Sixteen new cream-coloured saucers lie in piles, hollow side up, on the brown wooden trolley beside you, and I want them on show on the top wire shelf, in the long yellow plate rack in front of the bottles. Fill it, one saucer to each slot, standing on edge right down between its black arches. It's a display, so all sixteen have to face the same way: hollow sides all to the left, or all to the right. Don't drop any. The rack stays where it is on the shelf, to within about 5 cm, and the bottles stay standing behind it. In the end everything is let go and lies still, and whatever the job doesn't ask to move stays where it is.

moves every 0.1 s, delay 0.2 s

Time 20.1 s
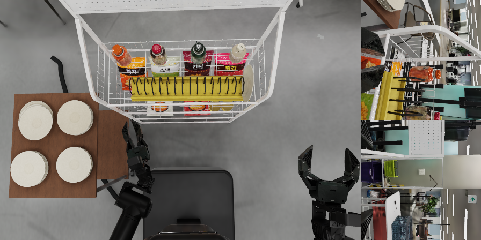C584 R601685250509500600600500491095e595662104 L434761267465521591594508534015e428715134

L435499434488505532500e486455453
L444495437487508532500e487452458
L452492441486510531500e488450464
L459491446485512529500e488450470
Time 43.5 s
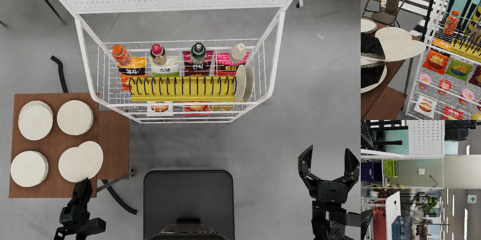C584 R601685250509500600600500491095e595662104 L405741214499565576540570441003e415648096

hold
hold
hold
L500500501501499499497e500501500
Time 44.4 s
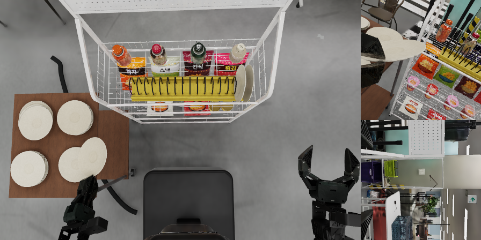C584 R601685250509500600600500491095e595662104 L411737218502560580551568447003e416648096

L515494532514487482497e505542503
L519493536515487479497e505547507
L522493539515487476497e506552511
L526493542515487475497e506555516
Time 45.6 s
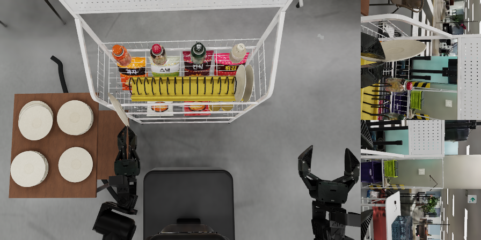C584 R601685250509500600600500491095e595662104 L448729265494517598599492507003e423706121

L594478524500511481497e508530562
L595477516498513485497e508524564
L594479506498514490497e508518565
L590482497498515494497e507511564
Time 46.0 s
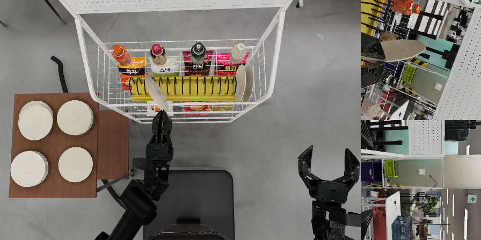C584 R601685250509500600600500491095e595662104 L483722277509517598592461498003e426719144

L585487490497516498497e506505562
L575492484498516502497e505500560
L565497481498515506497e504496556
L554505479499514509497e504492553
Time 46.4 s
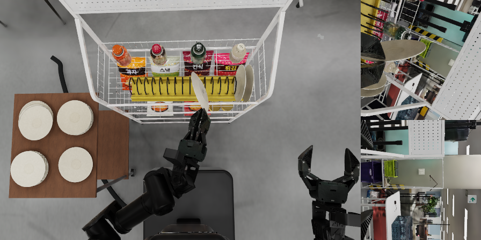C584 R601685250509500600600500491095e595662104 L518718276530521593587454482003e428724169

L543507480500512510497e503489548
L532513482500510511497e503488543
L523514485501508512497e502487538
L515515489502506512497e502487533
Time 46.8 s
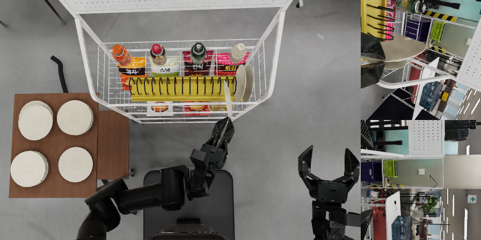C584 R601685250509500600600500491095e595662104 L538721268543529585588464469003e429721189

L510513492502505510497e501488527
L506511495502504508497e501489521
L503508497502503507497e500492515
L501505499501502504497e500495509
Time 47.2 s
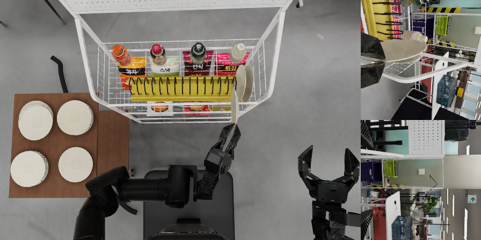C584 R601685250509500600600500491095e595662104 L543728263544536582589477462003e429716201

Le500498504
hold
L501498500
L501498500
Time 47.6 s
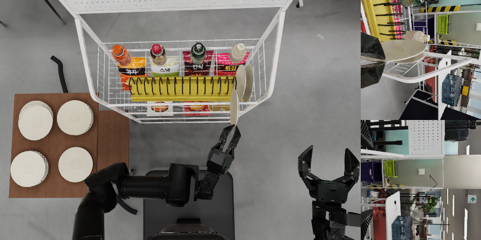C584 R601685250509500600600500491095e595662104 L543730263544537582590482459003e429714205

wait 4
L501501510
L502502520
L500506532
L500509536
L498509527
L499511525
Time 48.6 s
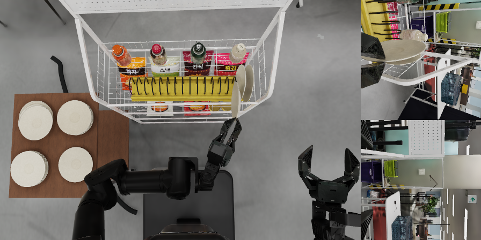C584 R601685250509500600600500491095e595662104 L544731271546537581589482458003e430713207

L501515528
L498513525
L498516523
L501521524
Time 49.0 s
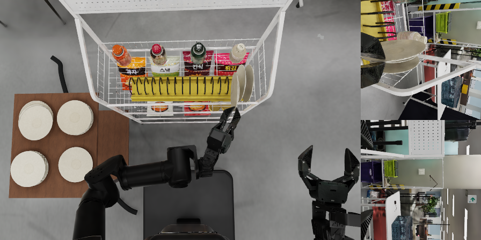C584 R601685250509500600600500491095e595662104 L544736281545537581589482459003e431712209

L497518521
L497515515
L500514512e505497505
L499513509e504497505
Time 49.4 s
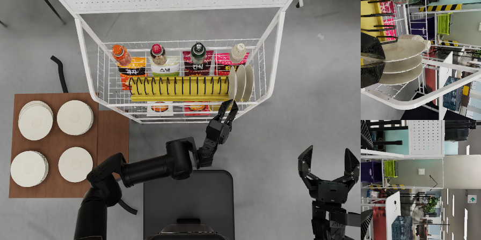C584 R601685250509500600600500491095e595662104 L544743289545537581589482459003e433711210

L499510505
L500505501500500500514
L500502500500500500512
L499502499500500501510
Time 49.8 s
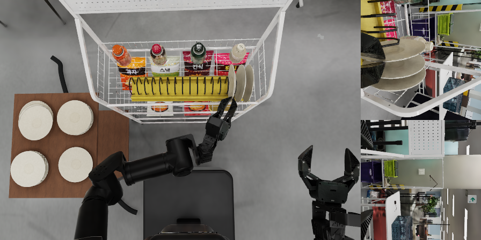C584 R601685250509500600600500491095e595662104 L544747292545537582589482459004e434711211

L499502498
L496498491
L493493484
L496484476
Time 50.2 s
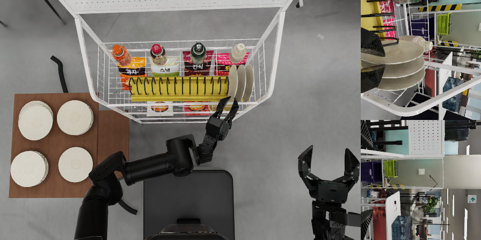C584 R601685250509500600600500491095e595662104 L544746291545536582589482459014e434711211

L500477470
L502485479
L501498491
L498506498
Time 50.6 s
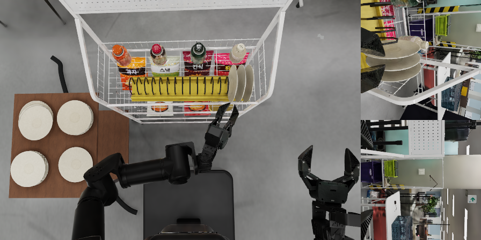C584 R601685250509500600600500491095e595662104 L543738283545536582590483459014e430711211

L498505498
L499504499
L499502500
hold
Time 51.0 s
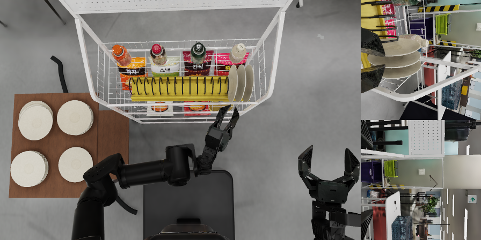C584 R601685250509500600600500491095e595662104 L543738282545536582589483459014e430711210

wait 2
L500499501500499499500e501502498
L499495503501498497500e501504494
L497489506502497494500e501508489
L494485509502496492500e500511483
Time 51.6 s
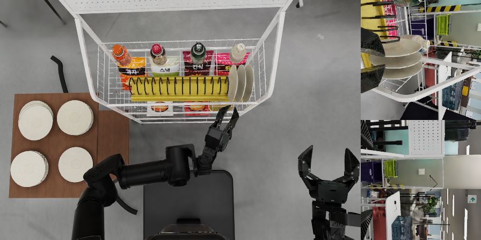C584 R601685250509500600600500491095e595662104 L543738282544536582590482460014e430712209

L488481512503494491500e501514477
L480479516504491490500e501516471
L470481519505489489500e501517465
L459484521506488490500e500516460
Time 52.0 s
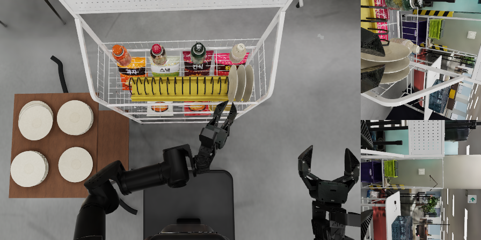C584 R601685250509500600600500491095e595662104 L539732286542528587590475465014e430716202

L445489521507485493500e499515454
L431495519507483496500e499513449
L419504513507482500500e498510444
L407511507507481504500e497506440
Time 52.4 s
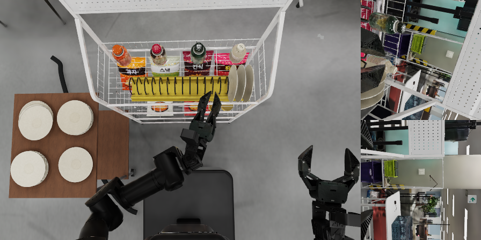C584 R601685250509500600600500491095e595662104 L520726294527514595592468478014e430722185

L400519496506482509500e496501437
L394524485505483515500e495495435
L393528473503484520500e495489434
L396529461500487525500e495483434
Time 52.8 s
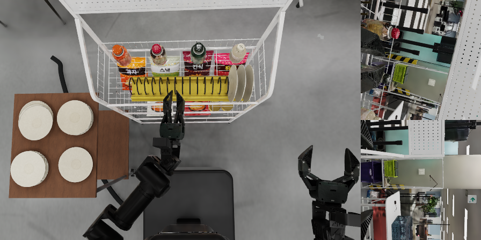C584 R601685250509500600600500491095e595662104 L483730295502504600598479499014e430724161

L401530451497490529500e494476434
L407529443495493532500e494470437
L416528437492497534500e495465441
L425528432488501536500e495459444
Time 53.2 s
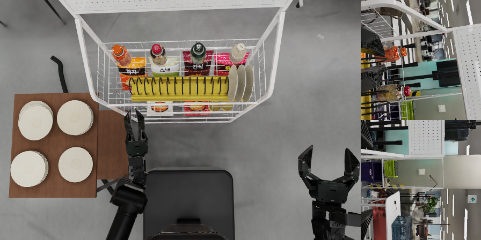C584 R601685250509500600600500491095e595662104 L443742277486502599598517514014e428716135

L432526429484504536500e494455449
L438524428482506535500e494452455
L444520428481508533500e495451462
L449519429479509531500e496451467
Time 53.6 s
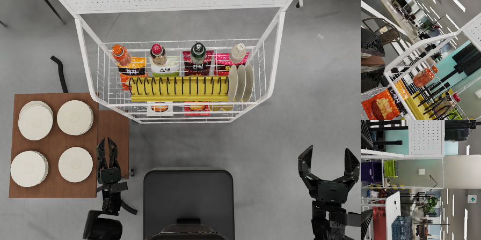C584 R601685250509500600600500491095e595662104 L415753249486514598576565502014e426700114

L453515432478509529500e497452473
L457511437479510526500e497455479
L462507443480509522500e497460484
L466504450482508518500e498465488
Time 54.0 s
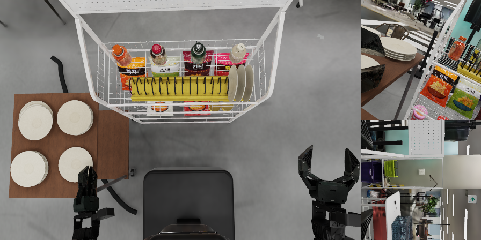C584 R601685250509500600600500491095e595662104 L395761221488538592541586469014e424681101

L473501459486507514500e499472492
L480499470490505511500e499480495
L488500482494503506500e500488497
L495499494497501502500e500495499
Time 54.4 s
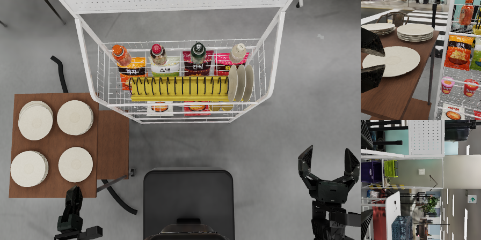C584 R601685250509500600600500491095e595662104 L383763201487556582516583446014e423668096

L498500498
hold
hold
hold
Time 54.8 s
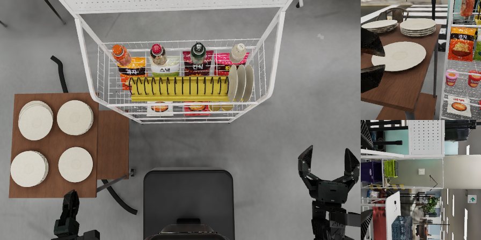C584 R601685250509500600600500491095e595662104 L381763198486559580513581442014e423666096

L499509502
L499519504501500501500
L499526511e479514510
L499527515e474514513
L500520516
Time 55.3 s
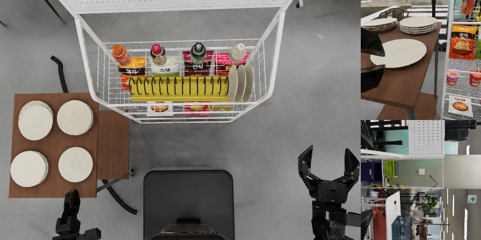C584 R601685250509500600600500491095e595662104 L380768199485558580512581443014e422669097

L500513514
L498506515
L498503515e486504508
L499500512e486500506
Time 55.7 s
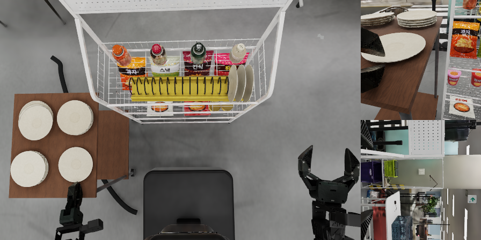C584 R601685250509500600600500491095e595662104 L380775205485558580512581443014e415674101

L502500508
L502500503500501500485
L501500502500501500485
L500500502501500500491
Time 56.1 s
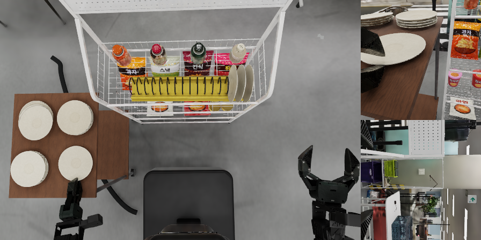C584 R601685250509500600600500491095e595662104 L379775209485558580512581443012e411675103

L500500501
hold
hold
L505489504
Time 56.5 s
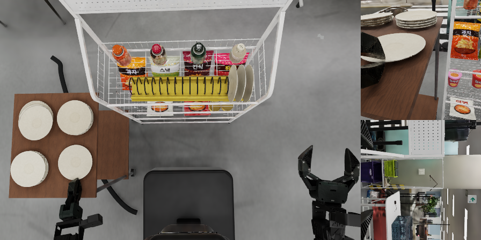C584 R601685250509500600600500491095e595662104 L379775209485558580511581443004e411675103

L510478506
L518464511
L523457514e504474490
L528452519e502472492
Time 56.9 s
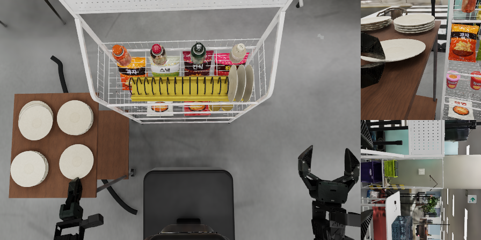C584 R601685250509500600600500491095e595662104 L382770210485558580512581443004e413672101

L531454518
L531454518
L530454519
L530454520e497481498
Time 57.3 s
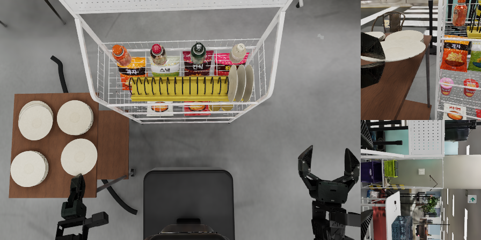C584 R601685250509500600600500491095e595662104 L392753217485559580512581443004e415663098

L531455519e492482501
L522474511
L509490505
hold
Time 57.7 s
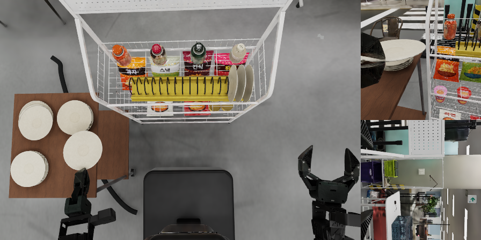C584 R601685250509500600600500491095e595662104 L403737224485558580511581443004e416658097

hold
hold
L502499502e500501500
L506499506503499496497e500506501
L513498513507497490497e501515502
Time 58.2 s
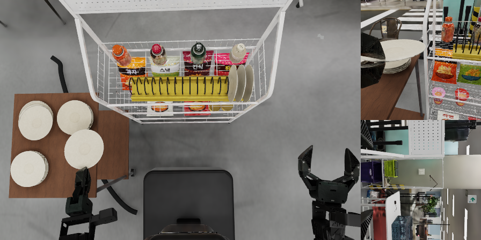C584 R601685250509500600600500491095e595662104 L404736224485558580511581443004e416658097

L519498520509496486497e502524503
L525497526512495482497e502532506
L529494531515493478497e503538509
L534492535516493475497e503543512
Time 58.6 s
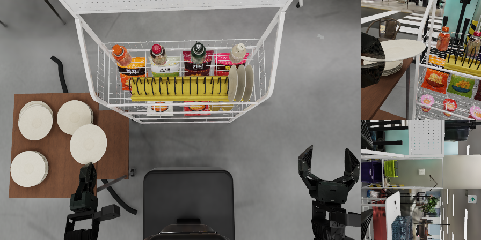C584 R601685250509500600600500491095e595662104 L410735230490551585527584453004e417665098

L539489540516493472497e504548517
L544486542516493469497e504551523
L549483544516493467497e505552528
L553481544515495466497e505552534
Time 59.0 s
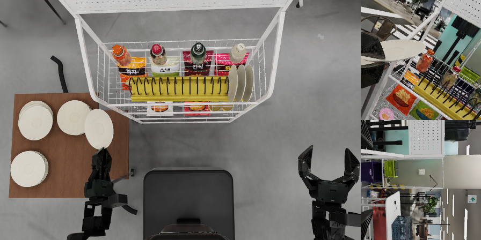C584 R601685250509500600600500491095e595662104 L424731245496533594561575476004e418682104

L558479543513497465497e506550540
L564477540511498465497e506548546
L570477537508501466497e506544551
L576479532504504469497e506540555
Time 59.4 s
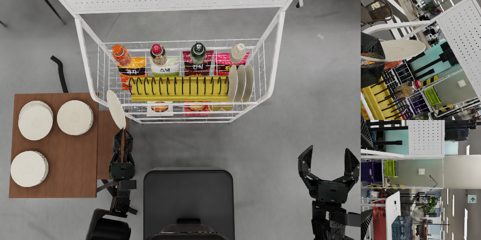C584 R601685250509500600600500491095e595662104 L446724263499514599592539495004e420702118

L580480527501506472497e506534559
L584481519499509475497e505528562
L585484511497511480497e504522562
L584489503495513485497e505516562
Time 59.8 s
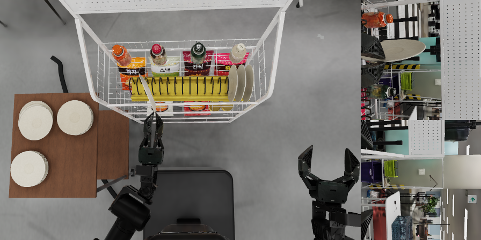C584 R601685250509500600600500491095e595662104 L476717275508509599600496492004e422717140

L580494495494514489497e504510561
L573500489493513494497e503505559
L565505485493513499497e504500557
L555510482493512502497e503496553
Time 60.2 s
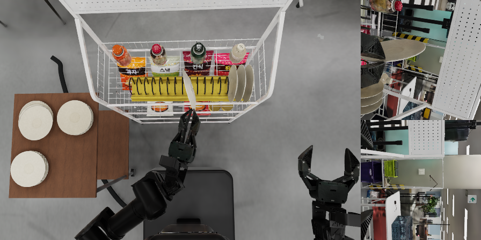C584 R601685250509500600600500491095e595662104 L508715275527515595594474477004e423722164

L543514482494511505497e502493547
L534517483495509507497e502491542
L524518485495507508497e502490537
L517517488496506508497e501490531
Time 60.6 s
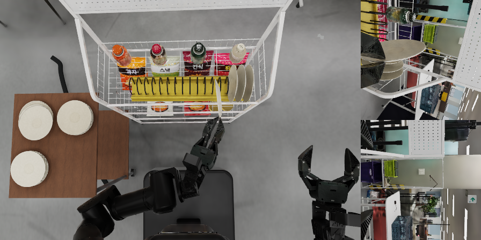C584 R601685250509500600600500491095e595662104 L529720268541527587590473466004e423721183

L511514492498505507497e500491524
L506511495499503505497e500493517
L503506498500502503497e500496510
Le500498505
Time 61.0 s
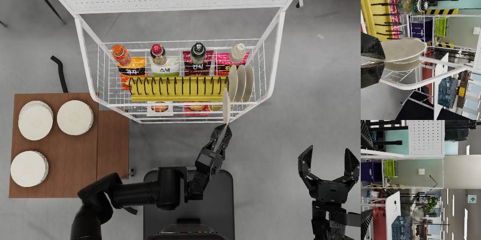C584 R601685250509500600600500491095e595662104 L535728263544536582590480461004e423718195

hold
hold
hold
hold
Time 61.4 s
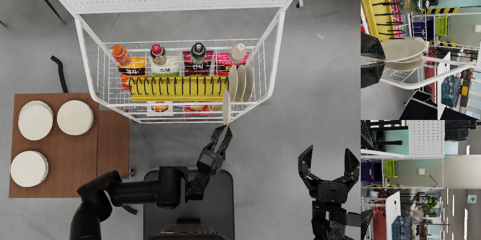C584 R601685250509500600600500491095e595662104 L536729263544537582590482459004e423717197

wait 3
L500502509
L500504519
L499506531
L500508535
L499506526
L499510525
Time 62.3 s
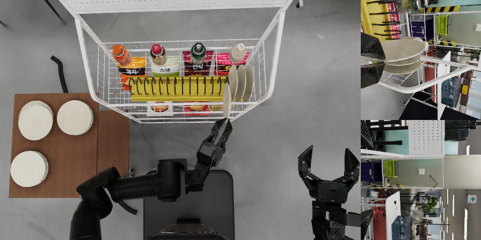C584 R601685250509500600600500491095e595662104 L536731271545537581589482459004e424716199

L501514529
L498512525
L498514522
L501520524
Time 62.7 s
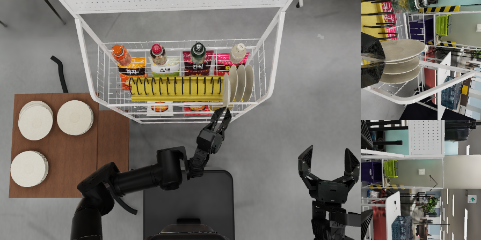C584 R601685250509500600600500491095e595662104 L536736281545537581589482459004e425715202

L498518520
L497514514
L500513511e503498505
L499512509e502498505
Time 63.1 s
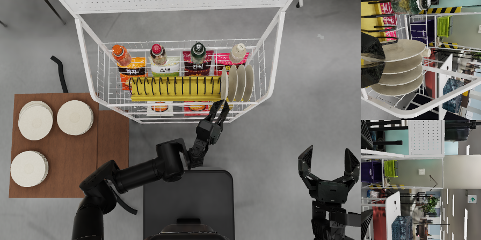C584 R601685250509500600600500491095e595662104 L536743288545537581589482459004e427715203

L500509504
L501503501499500500514
L501500500500500500512
L500500499500500500510
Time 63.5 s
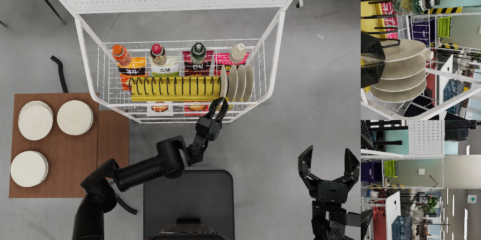C584 R601685250509500600600500491095e595662104 L536747291545537582590482459004e428714205

L499500498
L496496490
L493493484
L497484474
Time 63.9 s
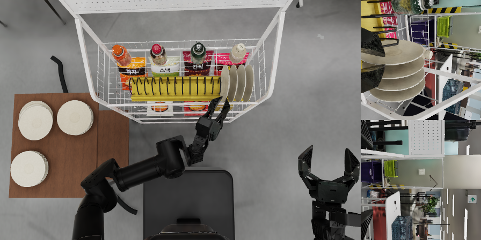C584 R601685250509500600600500491095e595662104 L536745291545536582590482459014e427714204

L501476469
L504483479
L502496492
L499505498e498498503
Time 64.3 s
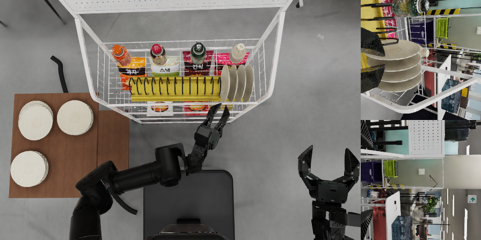C584 R601685250509500600600500491095e595662104 L535738283544536582590482460014e424714203

L499504498
L499503499
L499503499
L499502499
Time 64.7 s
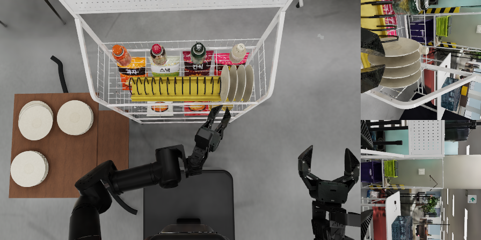C584 R601685250509500600600500491095e595662104 L535737282545537582589482459014e423713204

hold
hold
hold
hold
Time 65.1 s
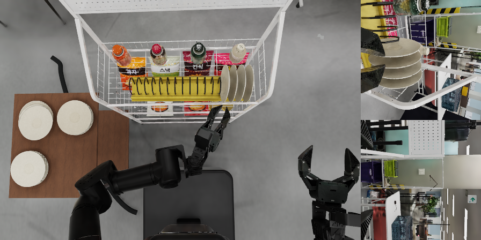C584 R601685250509500600600500491095e595662104 L535738281545537582590482459014e423714203

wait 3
L499499501e500501499
L494498504501499499500e498503494
L487497508502497498500e496506487
L479498512503495498500e495509480
L471498514505493498500e493510474
L460501516505492499500e490511467
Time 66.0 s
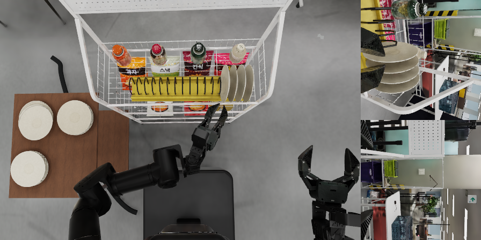C584 R601685250509500600600500491095e595662104 L531737284543534584590482461014e422715200

L449504516506491501500e488510461
L437508516507490504500e487509456
L428514512506490507500e485506452
L418519507506489511500e484502449
